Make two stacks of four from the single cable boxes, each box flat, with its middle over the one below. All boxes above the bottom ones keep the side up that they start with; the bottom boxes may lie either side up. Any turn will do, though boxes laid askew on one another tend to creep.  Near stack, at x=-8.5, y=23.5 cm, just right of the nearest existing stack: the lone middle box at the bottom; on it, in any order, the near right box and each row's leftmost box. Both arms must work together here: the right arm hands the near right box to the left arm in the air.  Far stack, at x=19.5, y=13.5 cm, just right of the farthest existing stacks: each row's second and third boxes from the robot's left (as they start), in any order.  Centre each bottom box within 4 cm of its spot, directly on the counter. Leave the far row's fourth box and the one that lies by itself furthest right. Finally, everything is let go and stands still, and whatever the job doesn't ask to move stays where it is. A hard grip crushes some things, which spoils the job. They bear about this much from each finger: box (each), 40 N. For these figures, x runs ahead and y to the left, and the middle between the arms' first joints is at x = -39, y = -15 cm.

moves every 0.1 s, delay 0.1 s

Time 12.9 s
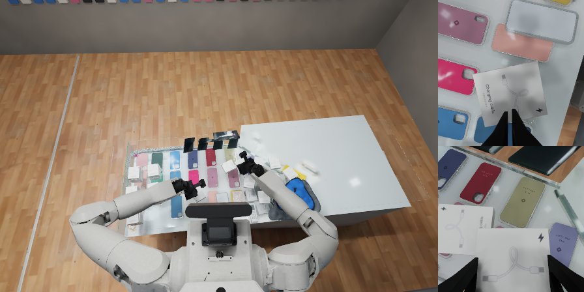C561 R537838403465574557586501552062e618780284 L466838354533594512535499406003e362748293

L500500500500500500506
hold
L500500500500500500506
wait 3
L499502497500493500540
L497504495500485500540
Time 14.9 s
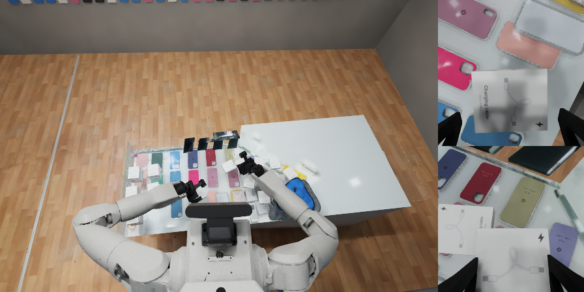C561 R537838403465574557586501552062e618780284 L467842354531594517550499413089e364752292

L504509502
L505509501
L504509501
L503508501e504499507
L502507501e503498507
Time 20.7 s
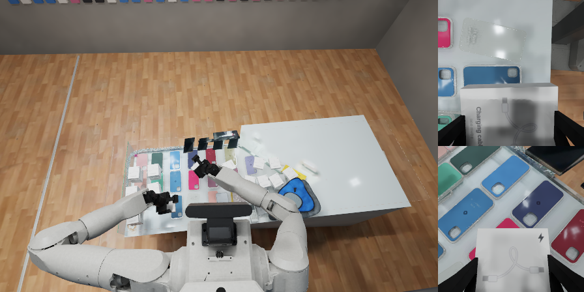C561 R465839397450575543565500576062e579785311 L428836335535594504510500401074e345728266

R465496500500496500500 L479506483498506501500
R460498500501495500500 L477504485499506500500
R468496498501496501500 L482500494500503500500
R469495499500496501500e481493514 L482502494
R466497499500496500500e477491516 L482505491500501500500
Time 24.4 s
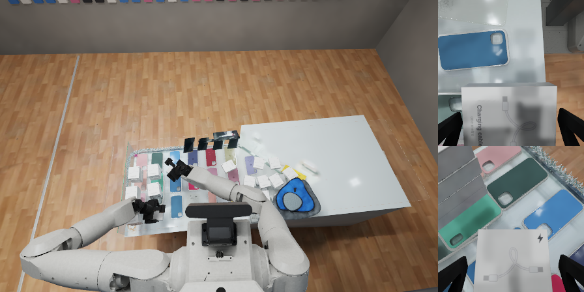C561 R424848396445574537555500583088e544780321 L409849325535594500502499400089e344726258

R500488500 L499495500
R501476500 L500491500
R508473499 L500489500
R517475501500502501500 L498487501
R531487502500504499500 L501482502
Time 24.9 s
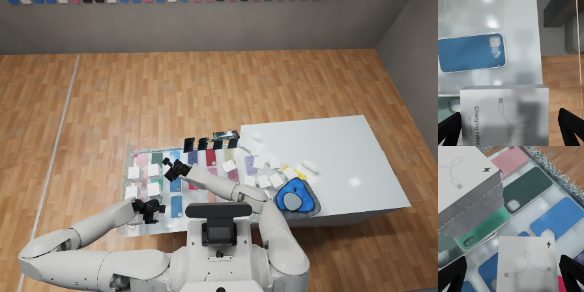C561 R422837393442573536554501584089e548781321 L410846324535594499501499400089e343724257

R538496500500504498500 L504478501
R537502496499503499500 L513480502
R535505493498502499500 L519484502
R537504494498503499500e534501495 L528491501
R540502495499504499500 L535495501500501500500
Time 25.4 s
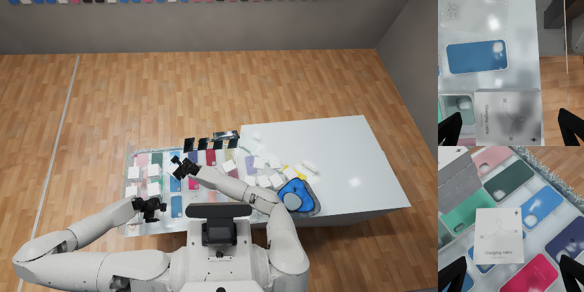C561 R437835393445574539558500581089e561782320 L414839324534594500502499400089e343722256

R543502497500504499500 L538497502500502499500
R532502498499503499500 L528497502
R531503496499503499500 L526498506501501500500e506517508
R536504495499503499500 L529499508500501501500e508521511
R537502491498503500500e535495492 L536502504499502500500
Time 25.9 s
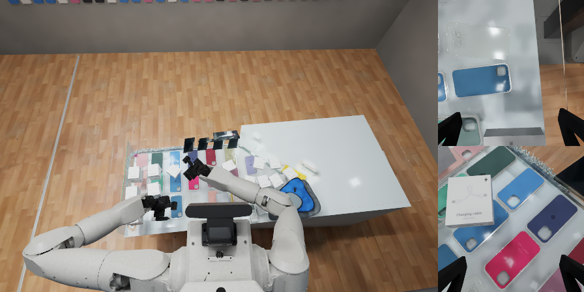C561 R455835392449575542563499578089e577782316 L429835330533594502501502400089e345729263

R531503495e528492498 L532505495498503499500
R535503499500503498500 L528502499
R537499500501503499500 L526500508500501500500
R539498496500503500500 L531500512
R529501497499503499500 L527498510500502499500
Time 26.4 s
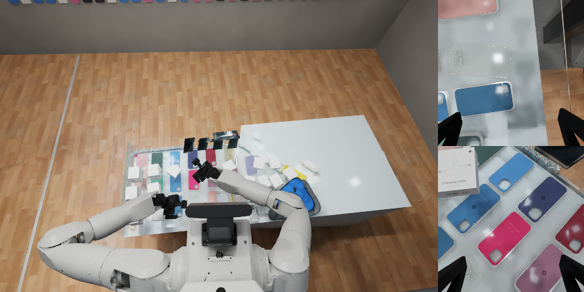C561 R470834390450575543566500575089e590780313 L444838330535594498498499400089e349738270

R532504496499503499500 L526498511
R536503495499503499500e528491491 L527499513500502501500
R538501492498503500500e532489489 L530500515
R532502497499503499500 L527498511
R534502499500504498500 L526498510500502499500
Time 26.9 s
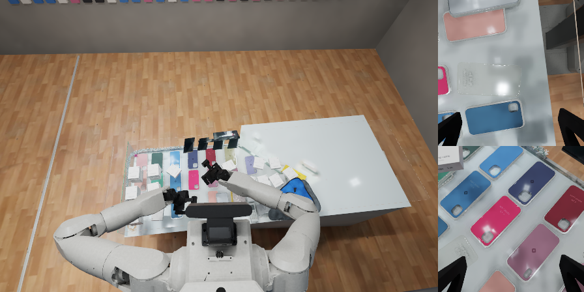C561 R486836387453577544569501572089e603777308 L458837335535594497494499400089e356746279

R536500497500504499500 L526499512
R537500492499503500500 L530499517501501500500e520521519
R529502494 L527498511e517518514
R533504495499503499500 L527499509500502500500
R536501496500504500500 L527503506
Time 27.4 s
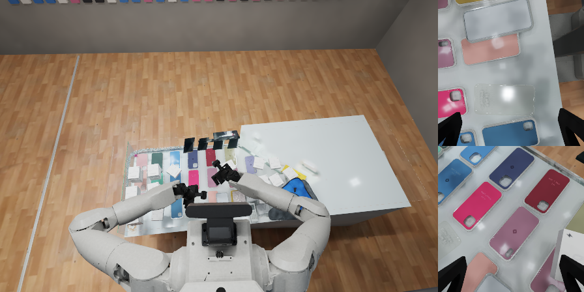C561 R502836387457578546573500568089e614773302 L470836341535593496492499400089e363754288

R539499494499504500500e527485486 L530502514500502501500
R531503494499502499500e521487491 L526496514
R533502497500502498500 L525496512
R535500496499503499500 L526499512500501500500
R538499494499504500500 L530501514
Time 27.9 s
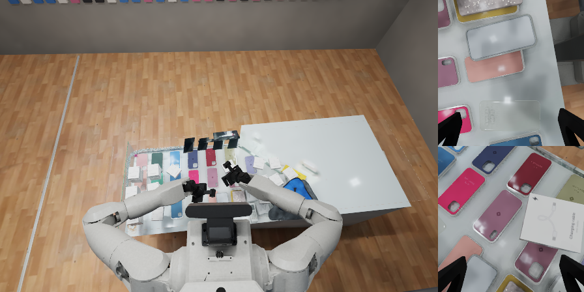C561 R516836384459578547576500565089e624767297 L481837346534594495490499401089e372759296

R529500496500503499500 L526498511
R533504494499503498500 L526497510500502500500
R535501495499503499500 L527499512
R538500493499503500500 L530499517501501500500
R531500496 L526497511
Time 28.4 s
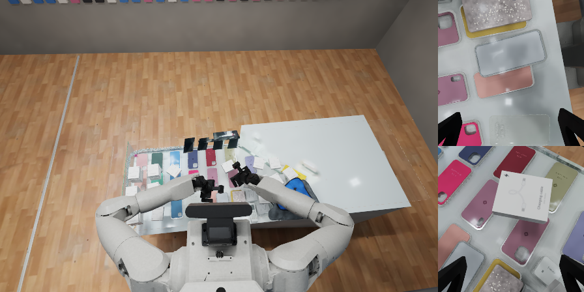C561 R529836382461578549578501562089e632762291 L493838352534594495488499401089e381763304

R533501496499503499500e514491483 L525497509500502500500
R535501495499504499500e515490481 L527499512
R539504491499504499500 L530500517501501501500
R529504491 L526497510
R533502494499503499500 L526497509500502500500
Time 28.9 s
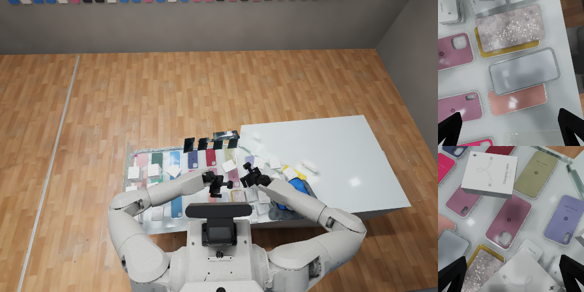C561 R547836380465579550582500558089e640756283 L508837358535594495485500401089e394766313

R535500495499503499500 L527499511500502500500
R540500494499504499500 L530500516
R531500496499503499500 L525497510
R533502495499503499500 L527497509500502500500
R534500495499503499500 L529498511
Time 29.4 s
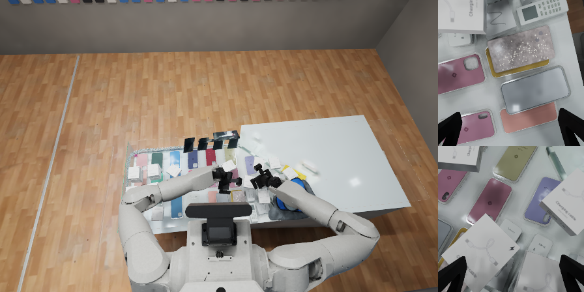C561 R561836379468580551584500554089e646749278 L519837363535594494483499401089e404768319

R539501493499504499500e511486482 L530499517500502500500
R532501495499503499500e508490485 L525497510
R533504493499503499500 L526496510
R535505490498503499500 L529499510500502500500
R540501493499504499500 L531501514
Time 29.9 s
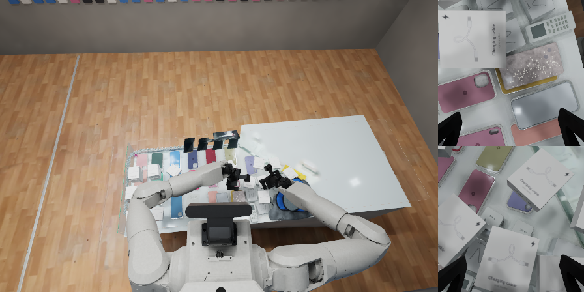C561 R576836377469580552587501550089e651742272 L531838370534594492481499402089e418768325

R531501495499503499500 L526497510
R531502496500503498500 L524498507501502499500
R526502497 L522501506
R523503496499502500500 L517503509500501501500
R521503497 L516501506
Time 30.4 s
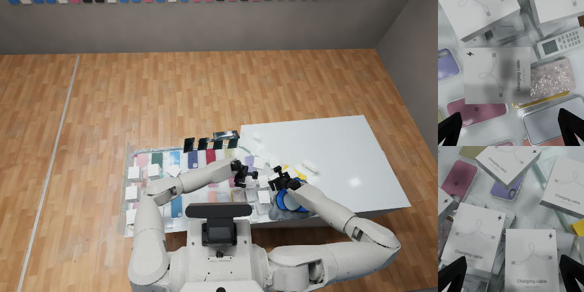C561 R589837375472581552588500547089e654736268 L543839374534594492479499402089e429768328

R515501498 L512499505
R511504499 L509502502
R507507500 L506505500
R505509500 L504507501
R505509499 L504507500
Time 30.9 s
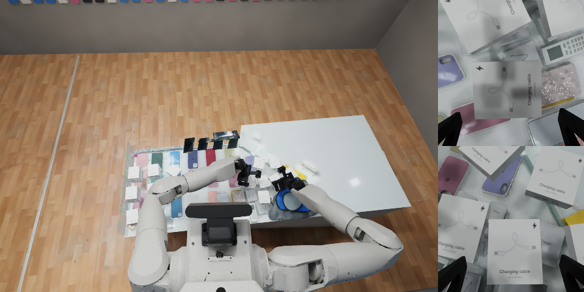C561 R595838376474581553589500545089e654736267 L546839376534594492478499402089e434768330

R502508499 L505508499
R502508500500501500500 L506507498
R503507500 L505506498
R502504499 L503503499
R501502499 L501502500
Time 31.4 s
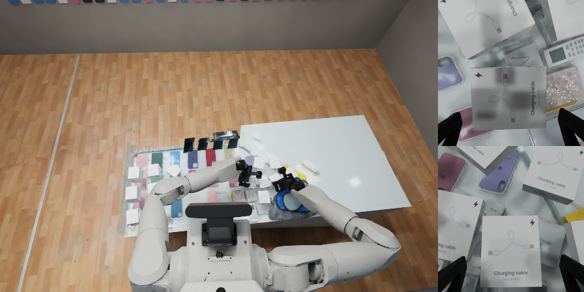C561 R595841376473581553589500545089e654737268 L548842375534594491478499402089e437769329

hold
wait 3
R500504499499500499495 L502504499
R500508499499500499495 L504507499
R499510499499500500492 L506509498
R498511499499500500494 L506509497500501499500
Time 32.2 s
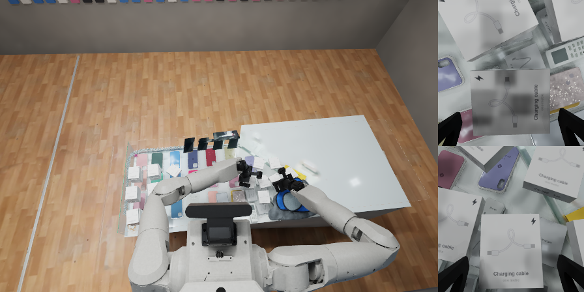C561 R595844376474581552589500545082e653738268 L549845375534594492478499402089e438770329

R499507499 L504505498
R499506499 L502505499
R500506500 L502506500
R501507500 L502505499
R499507500 L503506498
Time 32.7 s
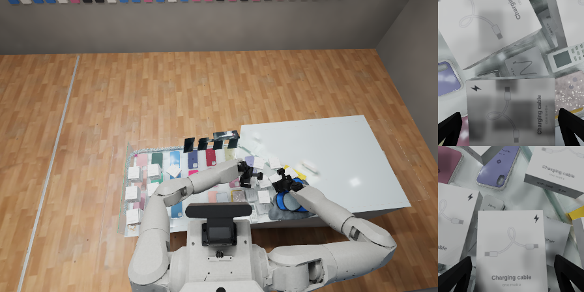C561 R596847376474582552589500545079e652740269 L551847375535593492478500403089e440771328

R499507500 L503507499
R499506500 L503506499
R500504500 L502503499
hold
hold
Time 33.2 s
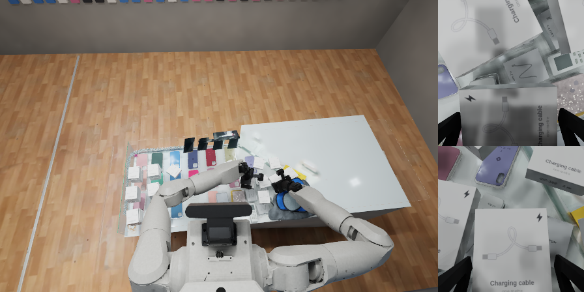C561 R595849376474582552589500545079e651742269 L552849375535593491478499403089e442772327

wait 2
R500500500500500500495 L500500500500500500495
R500500500500500500495 L500500500500500500495
R500500500500500500492 L500500500500500500492
R500500500500500500492 L500500500500500500492
R500500500500500500492 L500500500500500500492
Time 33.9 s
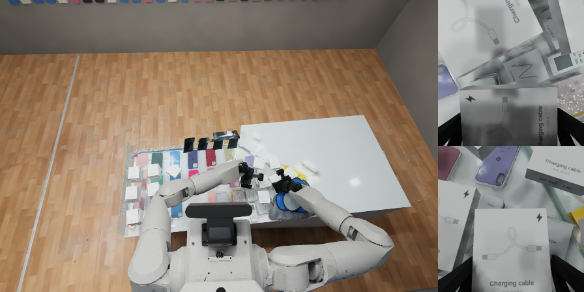C561 R595849376474582552589500545069e651742269 L552849375535593491478499403080e442772327

R500500500500500500492 L500500500500500500492
R500500500500500500492 L500500500500500500492
R500500500500500500492 L500499500500500500492
R500499500500500500495 L500498500500500500495
R500498500500500500495 L500498500500500500495
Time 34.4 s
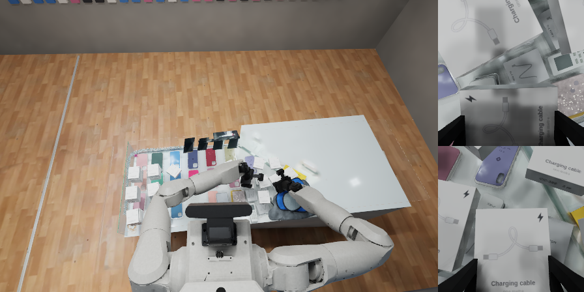C561 R595849376474582552589500545062e652741269 L552849375535593491478499403074e441771327

R500487500500500500506 L499487500500500500506
R500476500 L499476500
R494470501 L495470498
R493469503 L487469502
R493480504 L488481502
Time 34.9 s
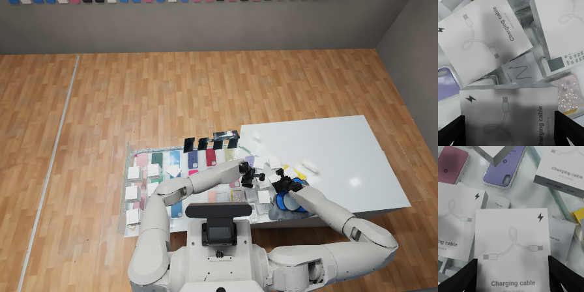C561 R593841374474582550589500545062e653738268 L552840373535593492476500403074e439770329

R496491503 L493494502
R502498501 L497500501
hold
L501499498
L501499498
L501499498
hold
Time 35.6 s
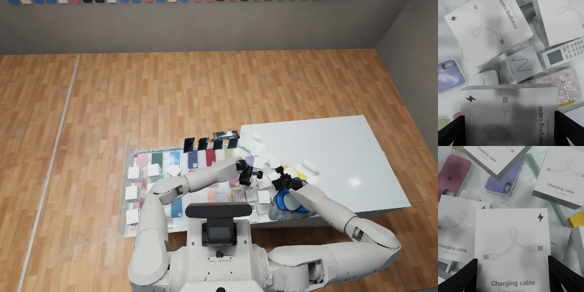C561 R592839375474582551589500545062e653737268 L549838374535593492477500403074e435768330

hold
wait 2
R488500502 L489500497
R475500503500498500500 L479499494500499500500
R462499504500496501500 L468501492500498501500
R455497507501495502500 L461504493500497501500
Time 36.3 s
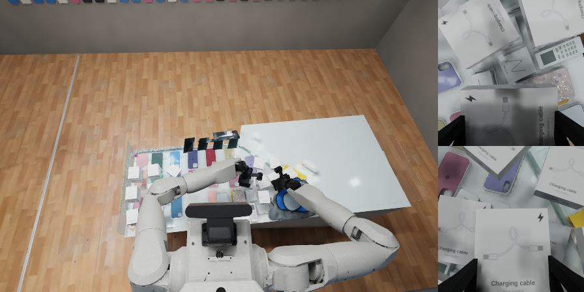C561 R588839375475583550589499546062e653739269 L546836371535593491476500403074e431768329

R457497508501496501500 L461503493500497501500
R471498505501497501500 L473502495
R470498505501497501500 L475501495500498500500
R467498505500496500500 L473499493501498499500
R461497507500496500500 L468499489
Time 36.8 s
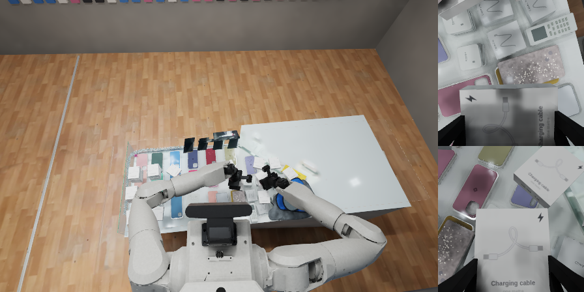C561 R570839377471583548586500551062e647748275 L531836366535593492479500402074e415768324

R468496507501497501500e488519507 L471504495500497501500
R467497505501497501500e487520506 L471503496500497501500
R466500504501497500500 L471499494
R461503501499496500500 L468498490500499499500
R469499503500497501500 L473501495
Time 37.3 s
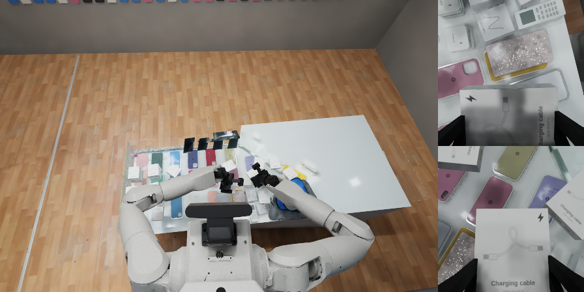C561 R556838380469582548584499555062e642755279 L519837361535593493482499402074e404768319

R468497505501497501500 L472503496501497501500
R467496507501496500500 L470501494
R463496508501496500500 L468499489500499499500
R470496507501497501500 L474501494
R468498505501497501500 L471502496501497500500
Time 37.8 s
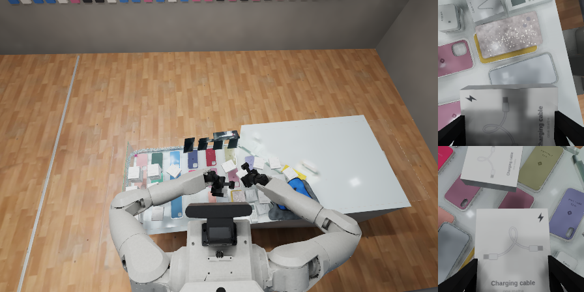C561 R538837381465582546580500560062e634763285 L503837357535594493485498401074e390765311

R466499505500497500500 L470500494
R463498507500497500500 L468499489500499500500
R470496507501497501500 L473502494
R469496505501497501500 L473502495500498500500
R467498506501497500500 L471500492
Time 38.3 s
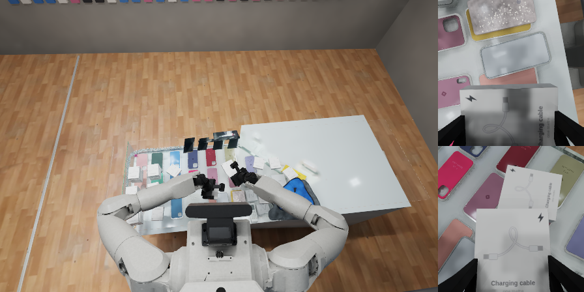C561 R523837382462582543577501564062e625770291 L491837354534594495488499401074e379762303

R463498507501496500500 L468499488500498500500
R470496506501497501500e485503519 L472501494
R468495505501497501500e485501521 L473501495
R466494509501497501500 L471499494501498499500
R465494512501497500500 L468499491
